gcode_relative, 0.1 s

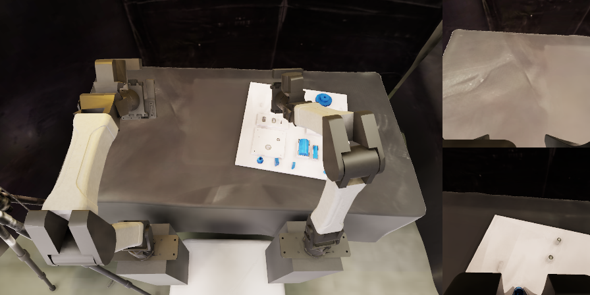R 475 -180 59, 81 9 -58, 7 -100 -5, 10. L 333 248 212, 72 0 -69, 0 -100 0, 73. Camera -145 14 821, 51 0 -86, -1 -100 -1

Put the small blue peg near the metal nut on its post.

T1 G91 G1 X0.1 Y0.0 Z-0.5 A0.0 B0.0 C0.0 S0.0
